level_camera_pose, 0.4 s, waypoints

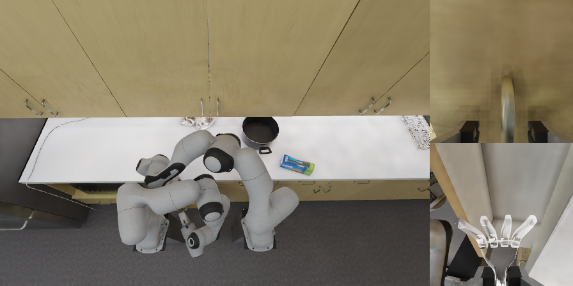R -196 1188 365, 71 69 -16, 3 20 98, 10. L -209 1343 247, -43 -1 90, 0 100 1, 40. Camera 1230, 0 88 48, 100 -1 0
R451797341571569484503520598010 L448836312457499590500600501040

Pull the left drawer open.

R448801339570568479506524597000 L448836312457500590500600500040
